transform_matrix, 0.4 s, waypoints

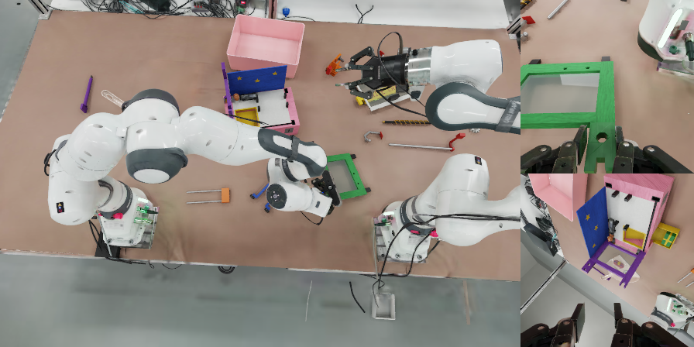R 321 -196 427, 21 83 -51, -82 -14 -56, 32. L 57 -246 78, 21 -62 -75, -94 -33 0, 30. Camera -207 10 1090, 32 1 -95, 5 -100 1
right matrix: 0.538 -0.817 0.208 0.321 -0.536 -0.141 0.833 -0.196 -0.651 -0.560 -0.513 0.427; gripper: 0.032
left matrix: 0.250 -0.944 0.213 0.057 -0.711 -0.329 -0.621 -0.246 0.657 0.004 -0.754 0.078; gripper: 0.030

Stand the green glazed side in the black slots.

right matrix: 0.539 -0.816 0.207 0.321 -0.535 -0.142 0.833 -0.196 -0.651 -0.560 -0.513 0.427
left matrix: 0.447 -0.886 0.120 0.051 -0.851 -0.463 -0.248 -0.184 0.275 0.009 -0.961 0.150; gripper: 0.000
